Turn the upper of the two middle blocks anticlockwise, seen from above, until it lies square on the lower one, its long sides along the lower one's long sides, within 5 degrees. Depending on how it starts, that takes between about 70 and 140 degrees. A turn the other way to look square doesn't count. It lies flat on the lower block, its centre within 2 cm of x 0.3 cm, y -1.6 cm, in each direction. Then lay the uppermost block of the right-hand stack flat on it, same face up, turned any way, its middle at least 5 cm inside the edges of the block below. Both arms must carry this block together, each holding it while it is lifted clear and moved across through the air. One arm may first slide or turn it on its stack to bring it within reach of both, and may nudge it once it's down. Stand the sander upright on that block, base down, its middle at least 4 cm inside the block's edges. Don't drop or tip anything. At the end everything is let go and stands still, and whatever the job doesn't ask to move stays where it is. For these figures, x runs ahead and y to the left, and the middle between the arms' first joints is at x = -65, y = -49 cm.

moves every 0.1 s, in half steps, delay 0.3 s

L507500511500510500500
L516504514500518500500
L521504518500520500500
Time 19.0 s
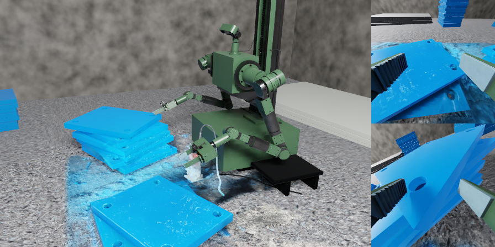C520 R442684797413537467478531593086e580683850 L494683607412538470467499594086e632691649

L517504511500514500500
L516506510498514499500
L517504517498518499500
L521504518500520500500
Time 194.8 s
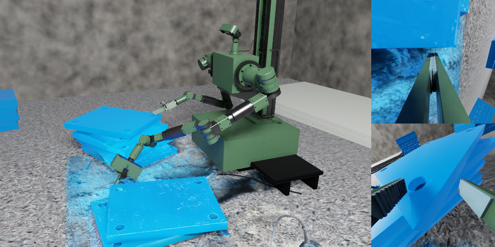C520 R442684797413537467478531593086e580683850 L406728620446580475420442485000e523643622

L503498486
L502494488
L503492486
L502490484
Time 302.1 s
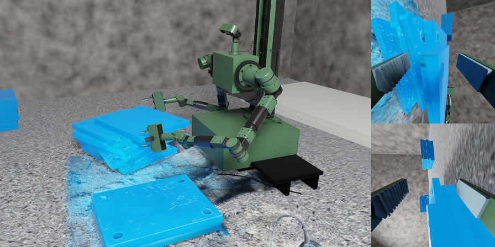C520 R416686858402518499518598500080e568689841 L436686687425531558482405526076e555655592

R505494508 L504500506496488499500
R505494508 L504500506496490499500
R504494508 L503500503496492499500
R502496505 L501500503498494499500
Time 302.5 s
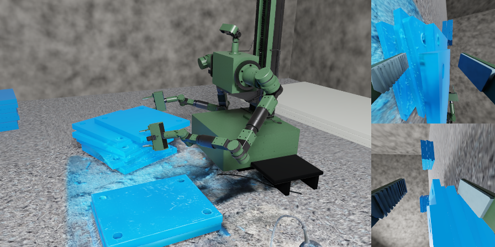C520 R417685860402518499518598500085e569688842 L436686688419533549479406528082e557660595

R501498503 L503500503498490499500
R501498503 L504500506496486499500
R503496503 L505498508494486500500
R503496503 L505498508494486500500
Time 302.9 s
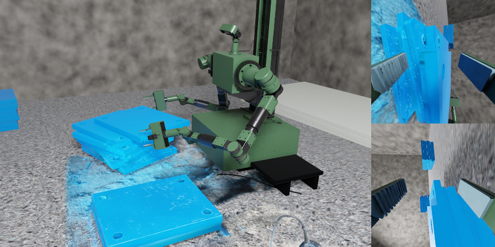C520 R418684861402518499518598500085e569688843 L437686688416534543477407529082e557662598

R503498503 L504500508496486499500
L504500508496486499500
L504500508496486499500
L505498508496484499500
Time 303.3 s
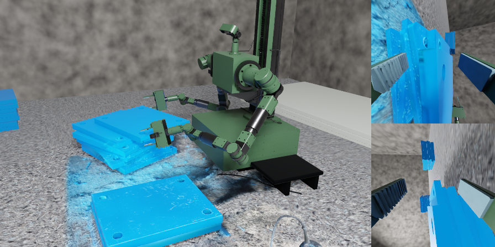C520 R418683862402518499518598500085e570688843 L438686690413536533473408530082e557667604

L504498506496488499500
L504500508496492499500
hold
hold
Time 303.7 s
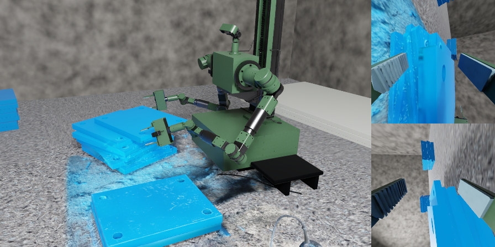C520 R418683862402518499518598500085e570688843 L438685692410538523470410530082e556670609

hold
hold
R501502509502502501500e504498508
R507510528507506498500e513490524
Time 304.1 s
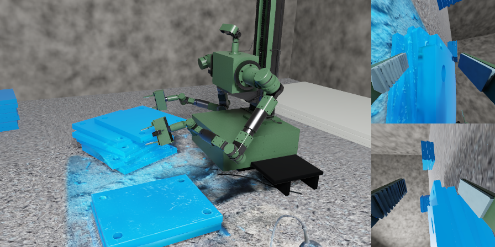C520 R418683862402518499518598500085e570687844 L438686691410538520469410531082e555670611

R517518551517510495500e525482543
R527520572525514494500e537470562
R533514585531516496500e544460578
R537502586538512501500e547448587
R537490573541504504500e547436594
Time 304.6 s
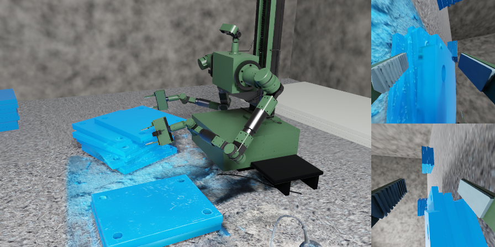C520 R422686872402520508520598509085e575683852 L438686691410538520469410531082e555670611

R538480554542496507500e545426598
R536474530541488509500e540418595
R533476502540478508500e532412593
R534484478536468507500e523410587
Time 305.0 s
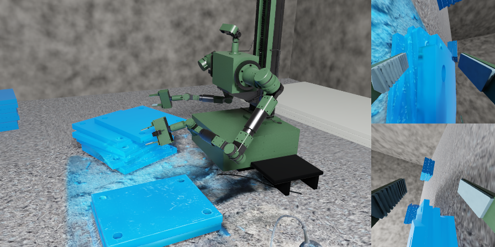C520 R429684888402512518518592535085e584671870 L438686691410538520469410531082e555670611

R534494459528464504500e517414576
R536504449526464499500e511422564
R537510452518466496500e505434551
R532512460512472496500e501450537
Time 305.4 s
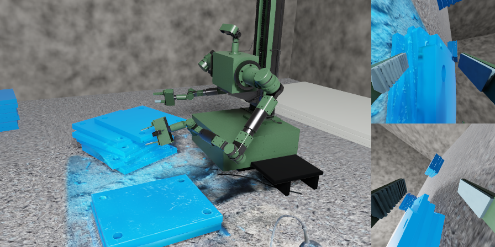C520 R435680886400504503505582556085e589656886 L438686691410538520469410531082e555670611

R520510475507484498500e499472521
R507504492503494499500e499490508
hold
hold
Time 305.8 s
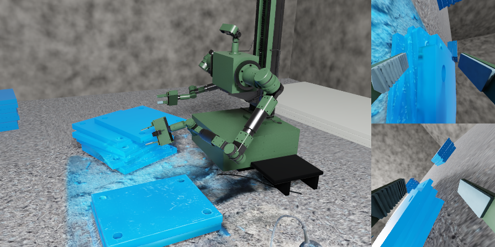C520 R442681876402506481492575566085e590644896 L438686691410538520469410531082e555670611

hold
hold
R499502502e499498502
R501502509503496499500e492484516
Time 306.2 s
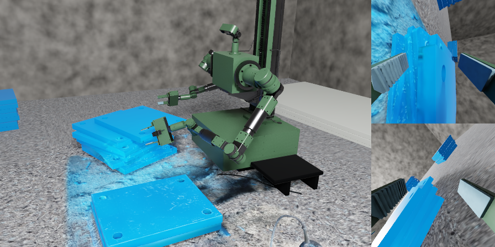C520 R442682876402507480492575566085e590642897 L438686691410538520469410531082e555670611

R501504520507490498500e481464535
R502506530510484495500e468444552
R499504538511478493500e453426564
R496500541512472491500e438412571
R494496540512468490500e420398573
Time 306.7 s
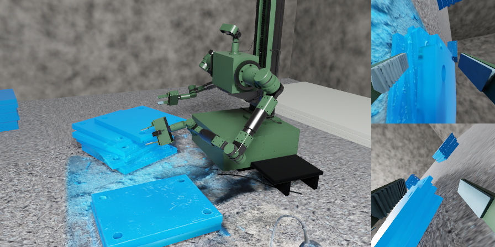C520 R443683880404510474489573568085e585635904 L438686691410538520469410531082e555670611

R489494536514464486500e400390570
R485490531513460483500e382388561
R479486518513456483500e363390548
R473486503509454480500e345398533
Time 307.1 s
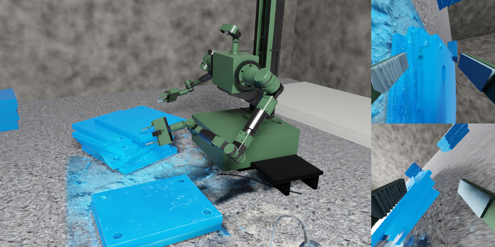C520 R441682888413520455479568570085e569616917 L438686691410538520469410531082e555670611

R468488488506452477500e331408513
R468492471505450476500e323426495
R468496454503450474500e321444477
R473502439502450471500e323462459
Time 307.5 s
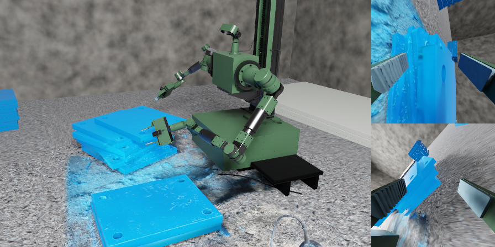C520 R436679890436534431466568565085e539596923 L438686691410538520469410531082e555670611

R477510428500452470500e331484444
R485518420496454469500e341504433
R490520416496458471500e359520427
R499524415495462473500e378530426
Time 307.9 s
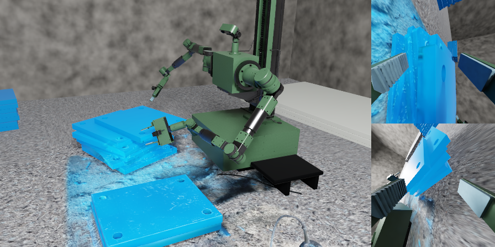C520 R430679878472544415459575552086e505587917 L438686691410538520469410531082e555670611

R504522420494466475500e396536428
R509520429494470476500e418540434
R511518440494476481500e438538443
R510514457496482488500e458528459
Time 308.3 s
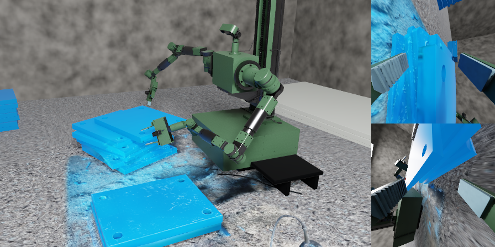C520 R430683861506543410463585538086e479591903 L438686691410538520469410531082e555670611

R505508474498490493500e475518474
R502504490e491506490
hold
hold
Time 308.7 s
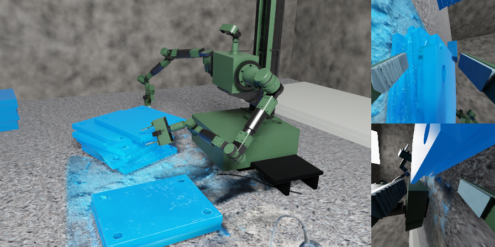C520 R432685852522539411467589531086e469597894 L438686691410538520469410531082e555670611

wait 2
R496506494 L495500502
R492512486 L490502505
R490512481 L488502504
R485508477 L489504502
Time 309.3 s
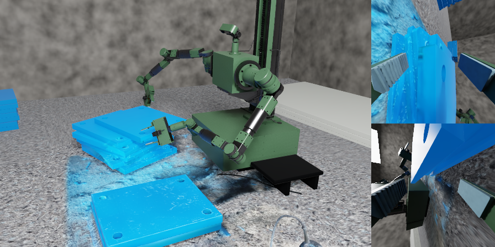C520 R432686852523539411468589531086e467598893 L438685691410538520469410530082e555670612

R483506477 L490504503
R483506477 L490504503e500506511
R485508477 L489502502e502506513
R485506477 L488502504
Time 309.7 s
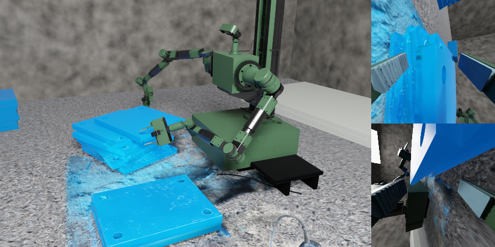C520 R429688847523539411468590531086e465599890 L436687692410538520469410530082e554670613

R482504479 L488506504
R482502480 L489506502
R485502482 L489504502
R487502484 L490502503
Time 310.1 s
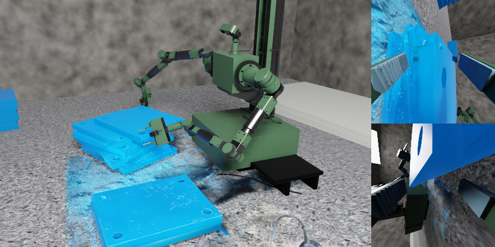C520 R426689843523539411468590531086e463601888 L434687693410538520469410531082e553671615

R490502488 L493502502
R490500488 L493502502
R490500488 L493502502
R489500490 L493502502
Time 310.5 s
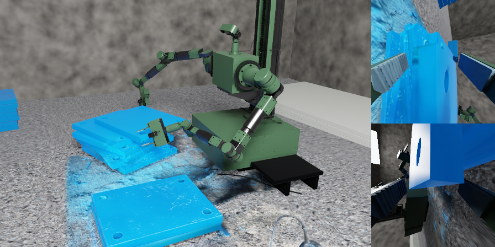C520 R423690840523539411468590531086e461602885 L432689693410538520468410531082e552671616

R491500490 L493502502
R493500491 L493502502
R494500493 L495502502
R494500493 L495502502
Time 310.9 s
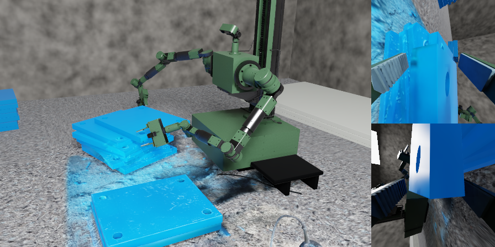C520 R421690837523539411468590531086e460602884 L431689694410538520468410531082e552671617

R494500493 L495500502
R496500494
R495500496 L496502501
R493500495 L496502501e504506508
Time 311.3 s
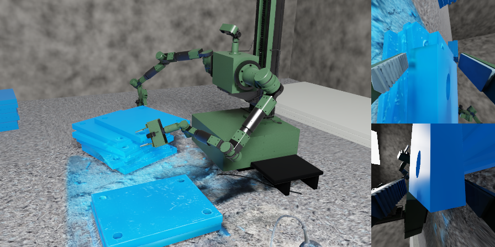C520 R420689836523539411468590531086e459603883 L429690694410538520468410531082e551671618

R494500493 L496502501e504506508
R494500493 L495502502
R494500493 L497502503
R496500494 L497502501
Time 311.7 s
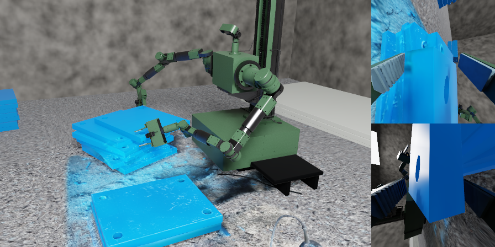C520 R418690835523539411468589531086e459603882 L428689693410538520469410530082e551671618

R496500494 L496502501
R494500493 L495502502
R496500494 L495500502
R499500497500500500460 L497500501502500501460
